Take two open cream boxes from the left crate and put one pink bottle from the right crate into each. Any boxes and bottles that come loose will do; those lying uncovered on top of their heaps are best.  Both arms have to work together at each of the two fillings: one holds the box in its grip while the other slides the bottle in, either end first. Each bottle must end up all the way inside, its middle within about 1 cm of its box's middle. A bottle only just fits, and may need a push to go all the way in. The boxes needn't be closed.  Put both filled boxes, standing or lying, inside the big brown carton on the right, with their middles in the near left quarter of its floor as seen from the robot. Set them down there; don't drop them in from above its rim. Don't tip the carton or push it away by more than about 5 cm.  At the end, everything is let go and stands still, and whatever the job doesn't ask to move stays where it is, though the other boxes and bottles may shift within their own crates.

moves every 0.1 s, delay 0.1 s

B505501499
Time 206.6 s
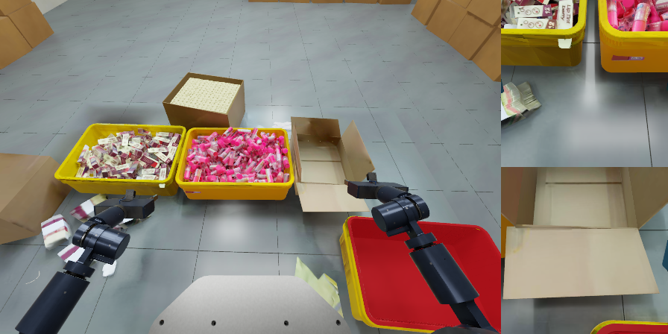C552 R606679372501570571600500498092e610635248 L394688359499567574600501501092e391638232 E500552

L500503498 B510503499
L499502498 B514505499
B518507500
L500502499 B519508500
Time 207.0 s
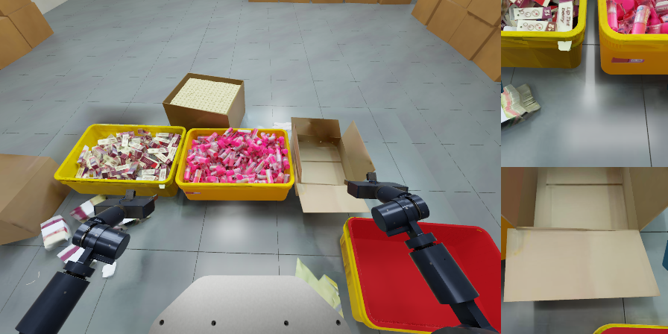C552 R602677369501570571600500498092e606633245 L391686356499567574600501501092e387636229 E500552

L500502499 B519508500
B519508500
B519507499
B519507499
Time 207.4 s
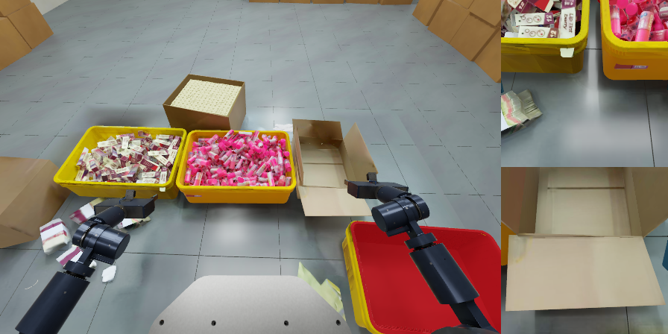C552 R603682367502570571600500497092e607637243 L392690356500567574600501500092e388640229 E500552

B519508500
B519508500
B519508500
B519508499
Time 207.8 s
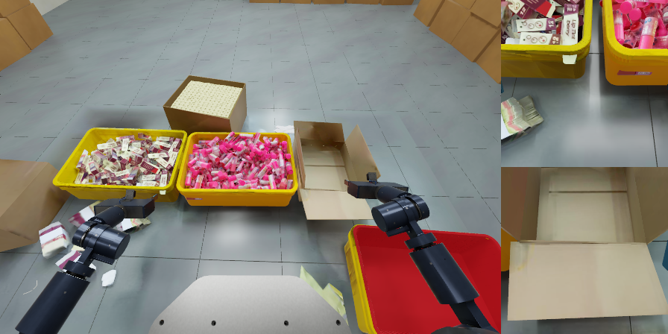C552 R605683372502570571600500496092e608638247 L393691361500567574600501500092e389641234 E500552

B519508499
B519508499
B519508500
B519508500
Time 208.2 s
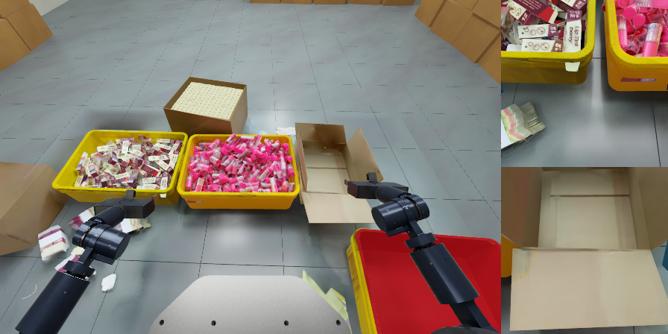C551 R610678372505570571600500493092e608633248 L398686369502567574600501496092e389636242 E500552

B519508499
B519507499
B519507499
B519507499
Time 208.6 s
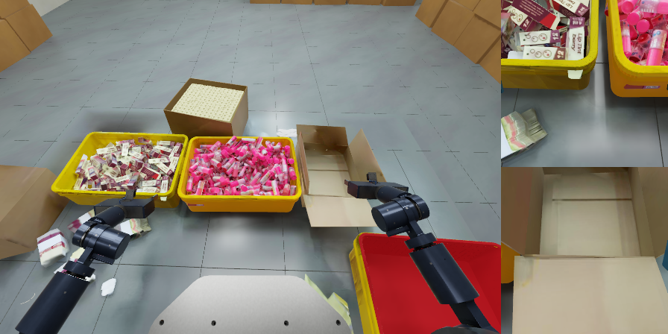C552 R609679378502570571600500497092e612634253 L397687366499567574600501500092e393637239 E500552

B519508499
B519508500
B519508499
B519508499
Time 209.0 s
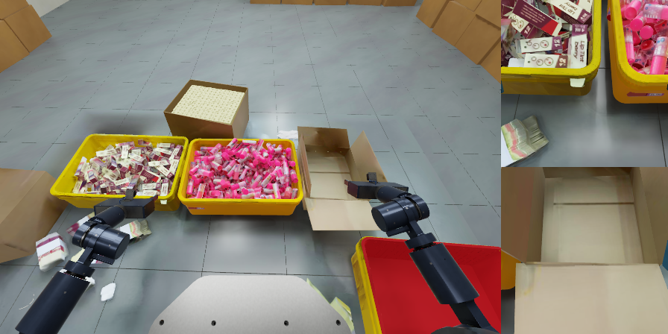C552 R608678370502570571600500497092e611633246 L396686360500567574600501500092e392636233 E500552

B519508499
B519508499
B519508500
B519508499
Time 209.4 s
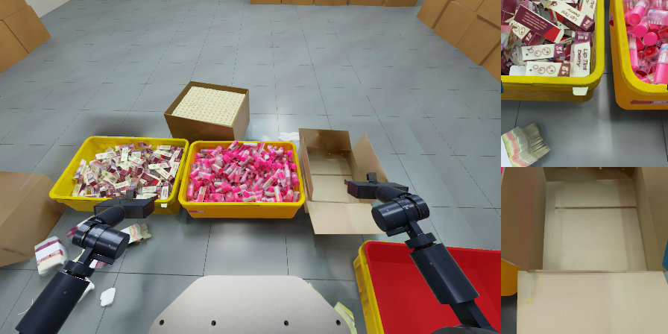C552 R607679370502570571600500497092e610635246 L395688359500567574600501500092e391638232 E500552

B519508499
B519508499
B519508499
B519507499
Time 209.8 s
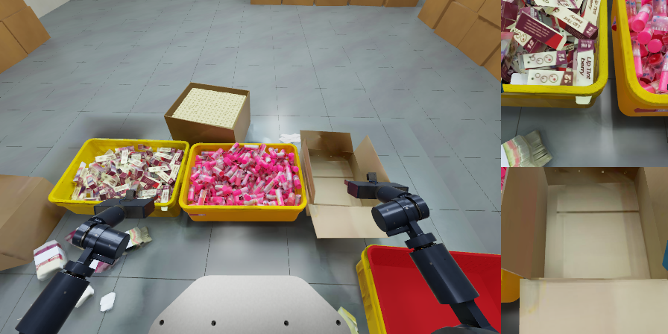C552 R610684372501570571600500498092e615640247 L399693359499567574600501501092e396643231 E500552

B519507499
B519507499
B519508499
B519508499
